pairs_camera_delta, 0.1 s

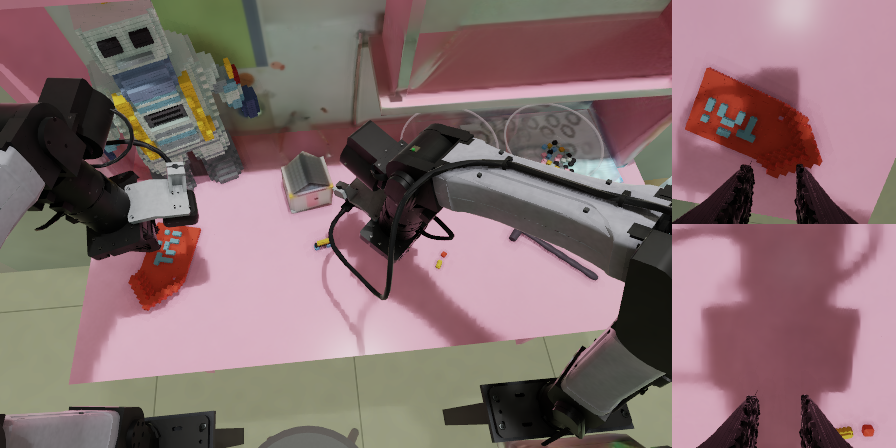R 84 33 682, -6 40 91, 64 -69 34, 23. L -259 21 594, 13 40 91, 28 86 -42, 24. Camera 704, 0 -43 -90

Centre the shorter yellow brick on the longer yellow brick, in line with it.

R: position x=+19 y=-2 z=-1 rotation rx=+3.0 ry=+5.4 rz=+15.1 grip=+1 | L: position x=+0 y=+0 z=+0 grip=+1
